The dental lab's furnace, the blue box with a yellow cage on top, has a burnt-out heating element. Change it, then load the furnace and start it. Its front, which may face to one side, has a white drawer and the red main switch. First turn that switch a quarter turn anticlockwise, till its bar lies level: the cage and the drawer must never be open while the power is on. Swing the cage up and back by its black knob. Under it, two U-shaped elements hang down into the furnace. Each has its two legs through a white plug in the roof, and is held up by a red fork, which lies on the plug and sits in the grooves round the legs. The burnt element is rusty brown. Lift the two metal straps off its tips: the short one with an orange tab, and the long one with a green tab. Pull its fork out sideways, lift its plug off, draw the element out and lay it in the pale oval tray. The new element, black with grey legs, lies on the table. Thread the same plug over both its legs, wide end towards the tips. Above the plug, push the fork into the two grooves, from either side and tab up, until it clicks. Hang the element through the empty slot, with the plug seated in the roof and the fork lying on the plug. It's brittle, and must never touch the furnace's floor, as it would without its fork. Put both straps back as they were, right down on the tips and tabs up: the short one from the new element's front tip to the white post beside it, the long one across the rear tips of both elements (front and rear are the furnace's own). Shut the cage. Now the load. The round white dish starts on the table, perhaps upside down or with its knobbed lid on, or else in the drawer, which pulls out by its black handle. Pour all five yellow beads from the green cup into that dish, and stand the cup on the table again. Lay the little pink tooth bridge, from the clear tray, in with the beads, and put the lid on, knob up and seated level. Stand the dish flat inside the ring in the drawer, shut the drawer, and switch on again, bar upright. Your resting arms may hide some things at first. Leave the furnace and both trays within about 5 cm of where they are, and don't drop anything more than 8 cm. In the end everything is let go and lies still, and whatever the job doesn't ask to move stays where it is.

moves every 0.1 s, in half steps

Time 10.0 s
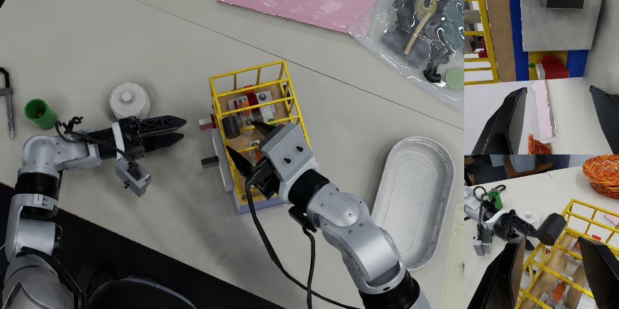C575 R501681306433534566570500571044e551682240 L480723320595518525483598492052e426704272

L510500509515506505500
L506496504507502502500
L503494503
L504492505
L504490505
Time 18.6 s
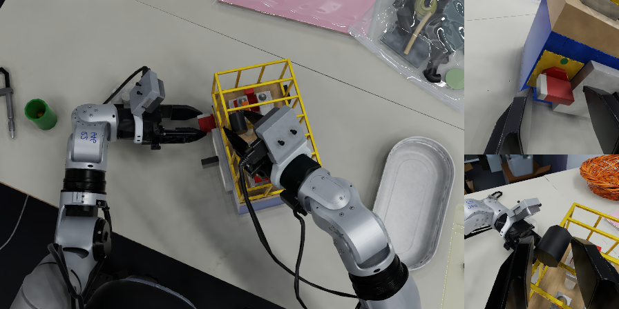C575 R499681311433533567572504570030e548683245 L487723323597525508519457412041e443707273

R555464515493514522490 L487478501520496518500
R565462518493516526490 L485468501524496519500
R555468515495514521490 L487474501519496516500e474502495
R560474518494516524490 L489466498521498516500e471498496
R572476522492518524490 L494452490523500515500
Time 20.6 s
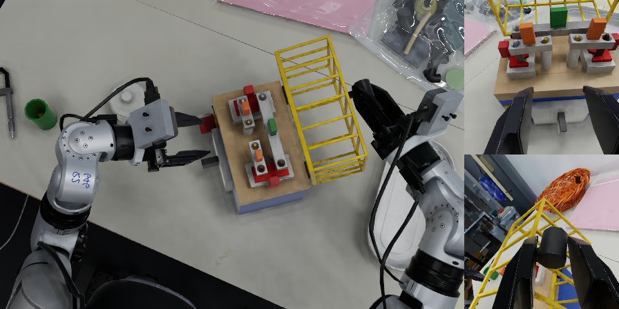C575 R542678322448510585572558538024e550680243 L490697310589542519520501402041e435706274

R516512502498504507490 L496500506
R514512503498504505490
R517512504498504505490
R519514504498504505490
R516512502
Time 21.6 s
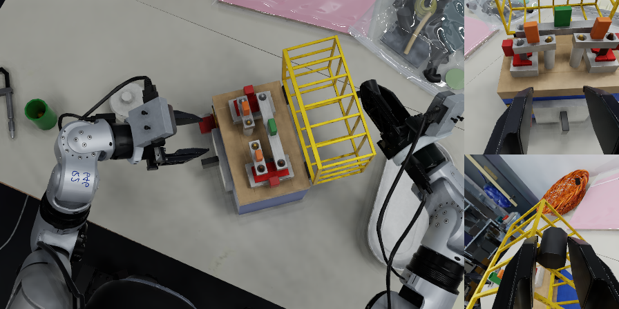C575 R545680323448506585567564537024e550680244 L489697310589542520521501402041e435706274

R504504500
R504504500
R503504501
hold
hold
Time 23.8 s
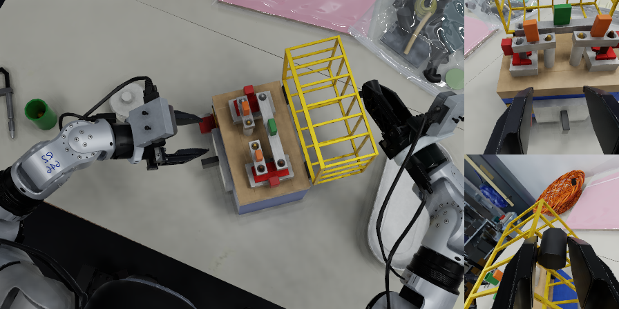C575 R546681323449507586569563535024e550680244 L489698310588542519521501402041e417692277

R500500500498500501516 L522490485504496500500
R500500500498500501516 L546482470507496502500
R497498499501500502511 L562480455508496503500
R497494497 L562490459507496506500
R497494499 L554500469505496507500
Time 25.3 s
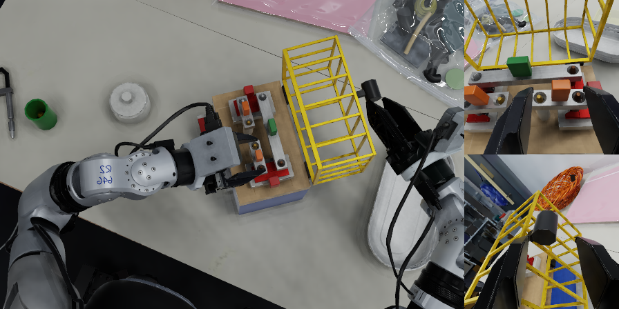C575 R548682318449508586569564534039e552681239 L509696302587543525524508403041e434695284

R511492489 L510502503
R509492495 L507500502
R510492498 L503496501
R510494498 L503496501
R508496499 L503496501
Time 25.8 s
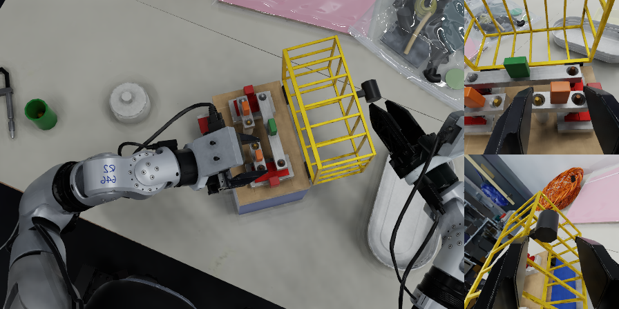C575 R548681317449508586569564535039e552681238 L510696303587543525524508403041e434695284

R506498500 L503496501
R504500500
hold
hold
hold
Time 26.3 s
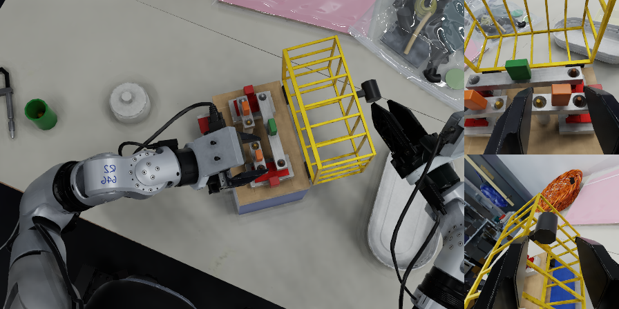C575 R549680317450507586569563535039e552680238 L510696303587542526524509403041e435695284

L502498499499500498460
L502496499499500496460
L500498500499500496472
L499500498499500498487
L500500500499500498487
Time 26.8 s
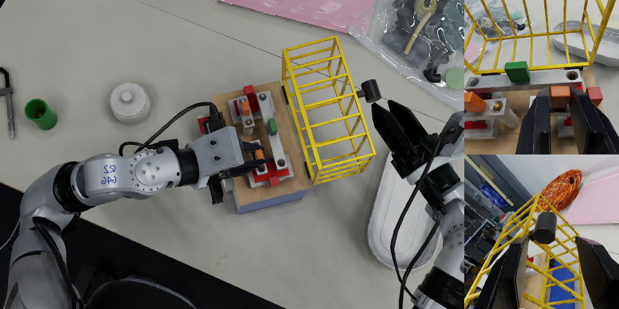C575 R549681317450508586569563535039e552680238 L511695303588541525524508403013e435695284

L498500501500500500487
L499484498
L499468498
L499458498
L497458499
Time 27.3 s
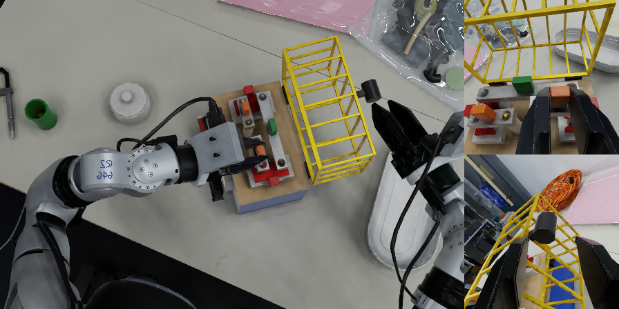C575 R549681317450508586569563535039e552680238 L511690303588540526524509403013e437693286

L470486511495496504490
L445512523494492507490e444484494
L436524529495490508490e428488485
L444528521497490503490
L449538517496490500490
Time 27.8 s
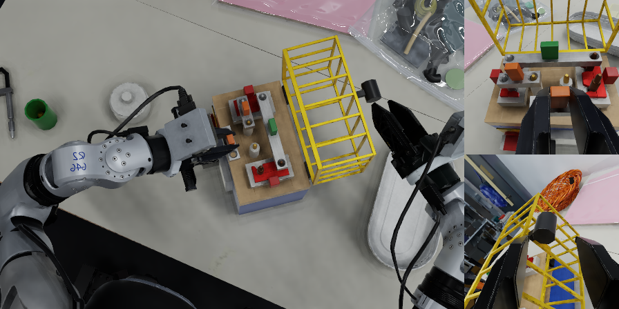C575 R549681317450508586569563535039e552680238 L499694308583546530531506405013e427691284

L449540524497486499490
L453540529499484498490
L455544528499484498490
L455546528502484499490
L458548531503486497490
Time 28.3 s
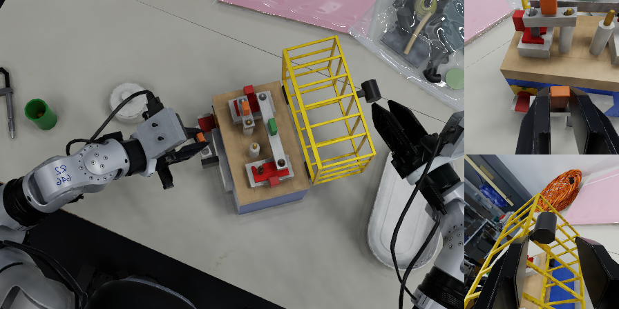C575 R549681317450508586569563535039e552680238 L488706312580547538542502409013e417695274

L460554535503484497490
L462556534502484499490
L465558533503484497490
L468560529502484495490
L471556526504486494490
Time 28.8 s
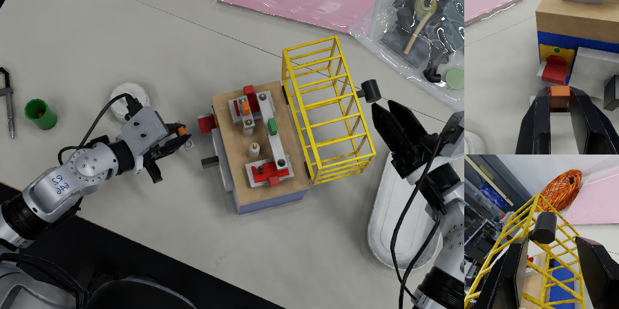C575 R549681317450508586569563535039e552680238 L480719319575545548553501415013e414699266

L479540519503490497490
L487534511504492499490
L492532507502494499490
L493532505501496497490
L494526502
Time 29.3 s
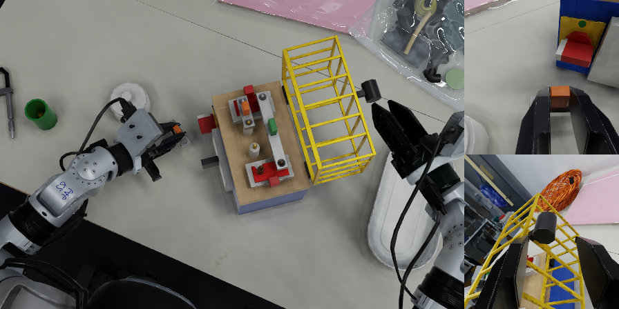C575 R549681317450508586569563535039e552680238 L478726322573542553558501419013e415702263

L496522500499498498490
L497520499
L499520496
L499520496
L500520496
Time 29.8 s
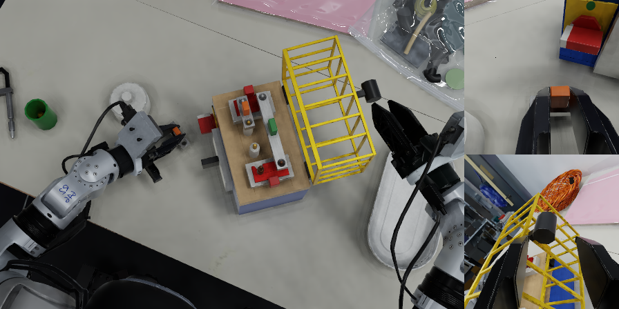C575 R549681317450508586569563535039e552680238 L477730322573541554559501419013e416703262

L500514496
L500508496
L500502496
L500504496
L500502496
L500502496
L500502496
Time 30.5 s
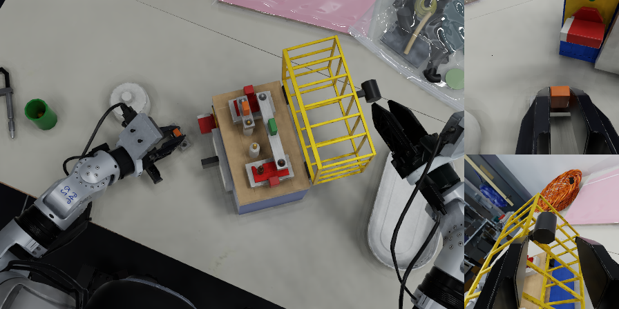C575 R549681317450508586569563535039e552680238 L477731322573542554559500419013e416704262

hold
hold
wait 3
L500500500500500500516
L500500500500500500516
L500500500500500500512
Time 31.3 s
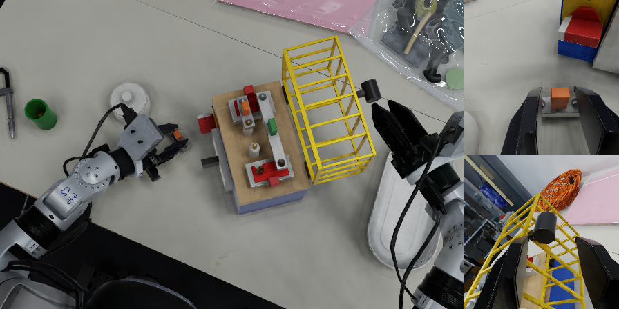C575 R549681317450508586569563535039e552680238 L478731322573542554559500419027e416704261

hold
hold
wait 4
L482488486
L463476471
L482438464499506503500
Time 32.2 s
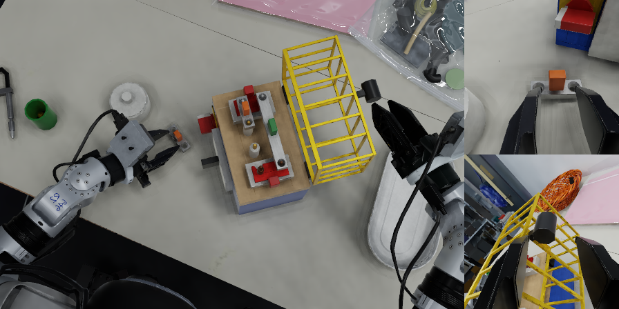C575 R549681317450508586569563535039e552680238 L473729318573543553558501419027e413701260

L514408463498512505500
L543394462494518507500
L555400458490520506500
L564410461486522509500
L569424461486524514500
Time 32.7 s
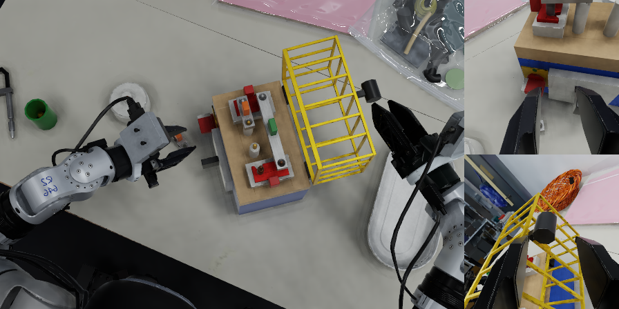C575 R549681317450508586569563535039e552680238 L485705312578546541545503411027e414693271

L578438468486526518500
L583454470484528521500
L570476486484520521500
L551490498488514519500
L538498505490508514500e539458530
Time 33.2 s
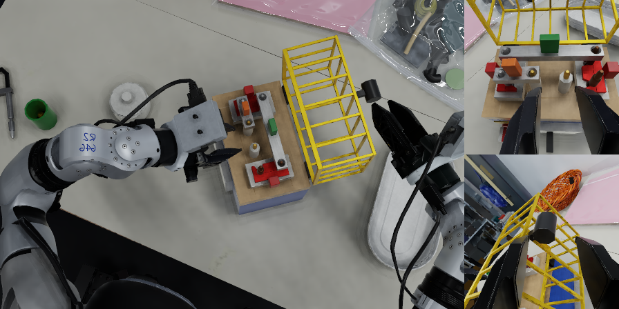C575 R549681317450508586569563535039e552680238 L501694308579556525529503404027e430685288

L533494509494506511500e528458522
L530494506494504507500
L521494505495502504500
L518494508
L513492512
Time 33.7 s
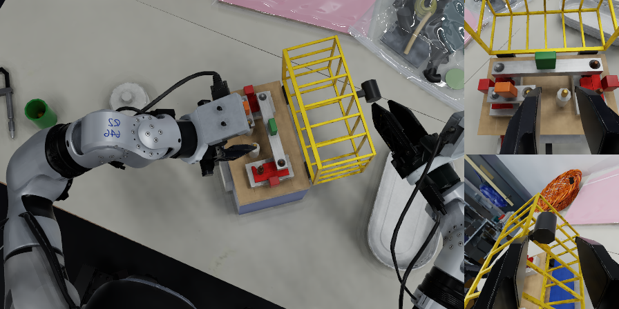C575 R549681317450508586569563535039e552680238 L507693308576562520524502403027e435679292

L515492516e507480506
L513490518e504478505
L515488518501500497500
L515490516
L510490515
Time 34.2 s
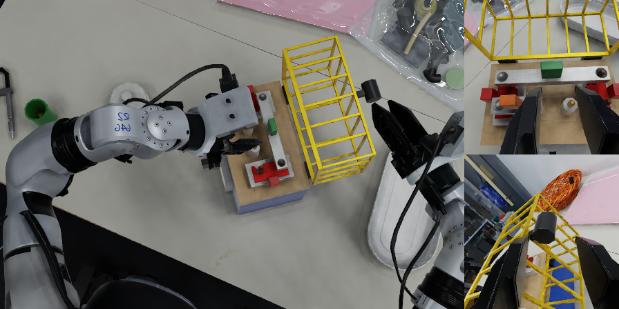C575 R549681317450508586569563535039e552680238 L509693310576562519523501403027e436676292

L508490510
L507488506
L505488507
L505488507
L505488507
L502490506
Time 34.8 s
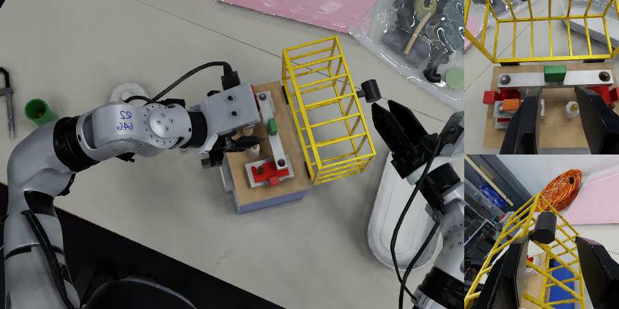C575 R549681317450508586569563535039e552680238 L509693311576562520524502403027e437676293

L501492504
L501494502
hold
hold
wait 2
L507504502
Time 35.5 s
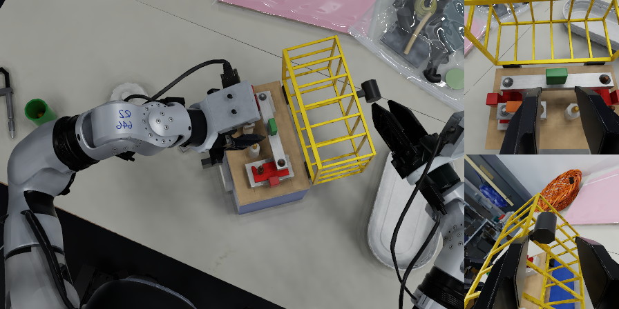C575 R549681317450508586569563535039e552680238 L510692312576561520524502403027e437675293

L511506502
L517510504
L517514506
L515514505
L513512506
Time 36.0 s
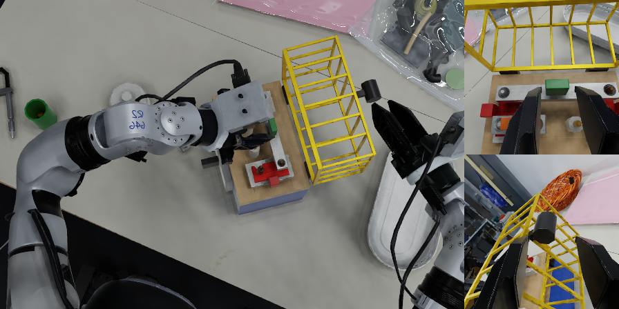C575 R549681317450508586569563535039e552680238 L513694312576561520524501403027e440676293

L512512504
L512514504
L512512504
L508510503
L503506501
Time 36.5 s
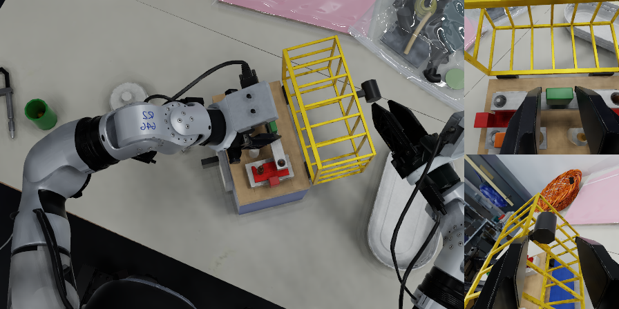C575 R549681317450508586569563535039e552680238 L515696313576561520525501403027e442677293

hold
hold
hold
L501502497499500503472
L502502499499500503472
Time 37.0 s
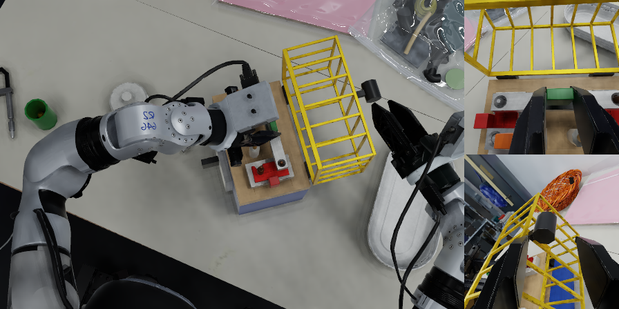C575 R549681317450508586569563535039e552680238 L515696313576561520524502403019e442677293

L500502500498500501481
L498502501498500501481
L499502498500500500481
hold
hold
L498486501
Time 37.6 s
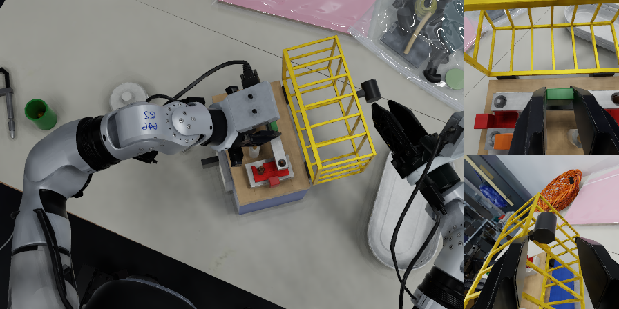C575 R549681317450508586569563535039e552680238 L516696313576562520524502403019e442677293

L498470501
L500456500
L501450502
L496424501
L493398503
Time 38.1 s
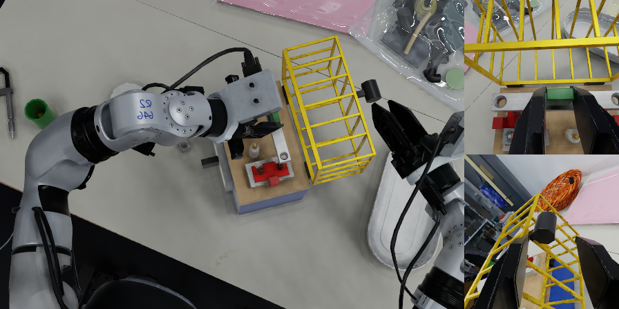C575 R549681317450508586569563535039e552680238 L516684314576562521524503403019e443670294

L466414513
L442448522
L435472527
L444500526
L445530525e439506487
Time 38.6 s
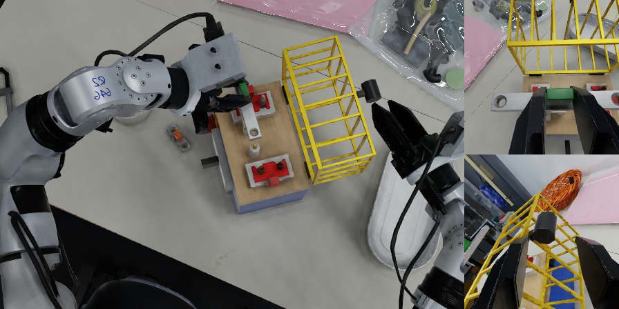C575 R549681317450508586569563535039e552680238 L503676319575562520526501403019e436662293

L453540522e441516486
L475554512
L494566502503506497490
L498570501505504496490
L501538504506502498490
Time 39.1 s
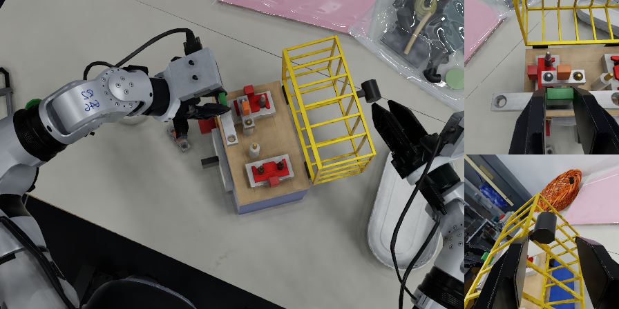C575 R549681317450508586569563535039e552680238 L498691320576563518524499403019e427669290

L504530505506500498490
L502534506
L501540504
L503528503
L503520503
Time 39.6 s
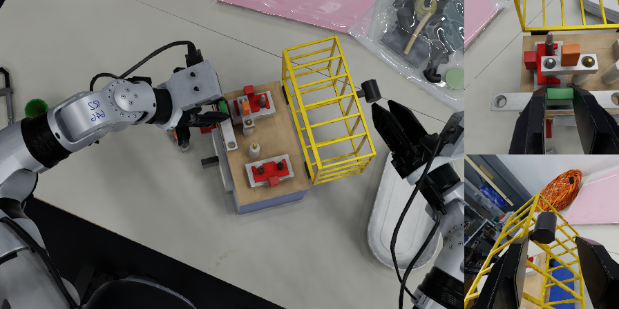C575 R549681317450508586569563535039e552680238 L497699321576562519524500403019e426673290

L503518503
L503516503
L503510503
L501508504
L501510502
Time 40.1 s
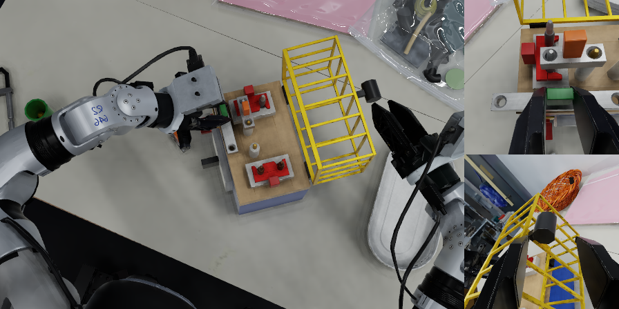C575 R549681317450508586569563535039e552680238 L498702321576562519524500403019e426675289

L503512501
L503514501
L503508501
hold
hold
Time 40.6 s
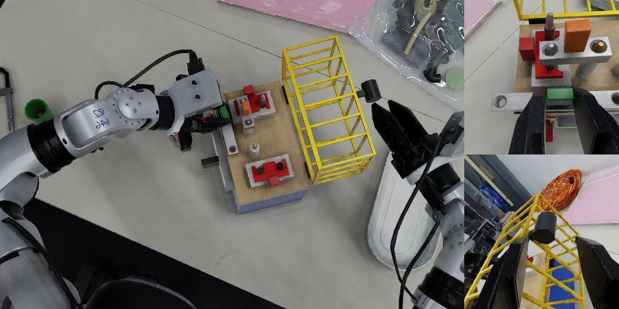C575 R549681317450508586569563535039e552680238 L498704321576561520524501403019e425677289

hold
hold
L500500500500500500514
L500500500500500500513
L500500500500500500511
hold
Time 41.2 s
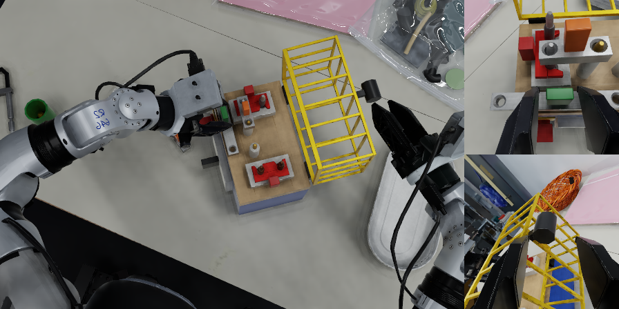C575 R549681317450508586569563535039e552680238 L498705321576561520524501403031e425677289

hold
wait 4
L483484496
L464470490
L482462475
L511460462
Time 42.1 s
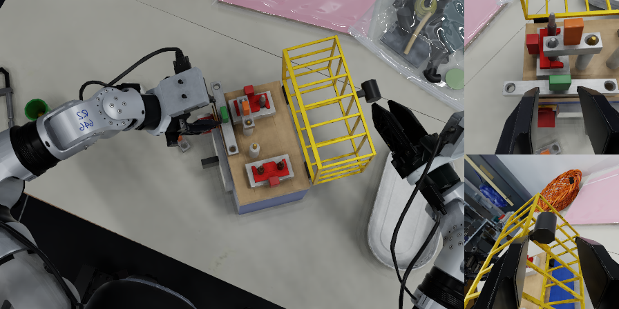C575 R549681317450508586569563535039e552680238 L494700319576561521525503403031e422675287

L530474444499494492500
L532488432501484485500
L522498445499488487500
L522500445502486484500
L523506442503478480500
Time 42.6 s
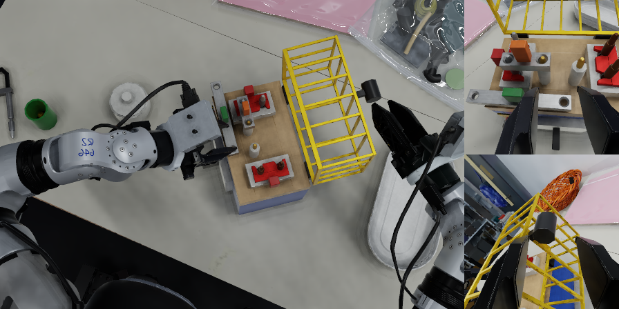C575 R549681317450508586569563535039e552680238 L499698308578554531535503406031e423680286

L533508430503476475500
L532502438505478479500
L526506450505482485500
L513510467503488492500
L511510472504490494500
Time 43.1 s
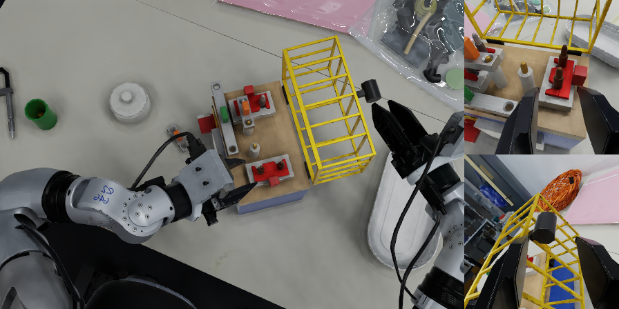C575 R549681317450508586569563535039e552680238 L505699297580542543548500412031e428691284

L511508479504490494500
L514508475504494494500
L509508479503494497500
L509508479503494497500
L509508479503496497500
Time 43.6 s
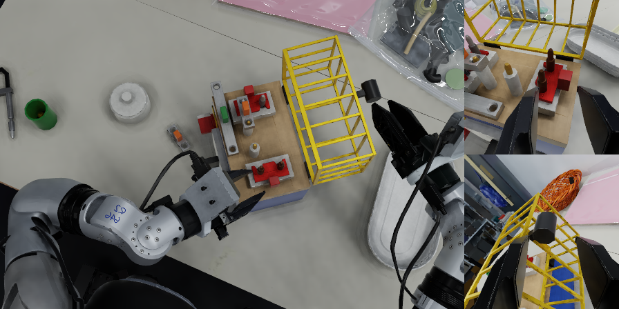C575 R549681317450508586569563535039e552680238 L508699293579536549553501415031e433696283

L508508482503496497500
L508508482503496497500
L507506485
L502506489
L499506492
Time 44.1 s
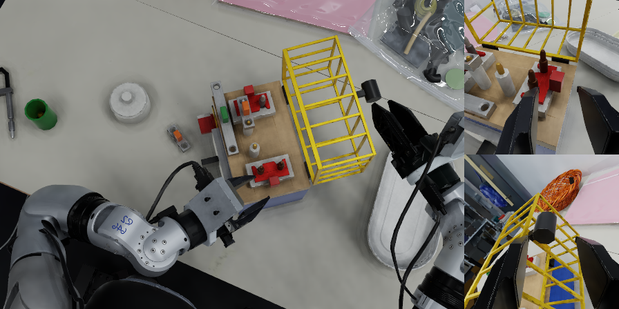C575 R549681317450508586569563535039e552680238 L509699292578533553555502417031e435698282

L501506491
L501506491
L501506491
L502504493
L500504496
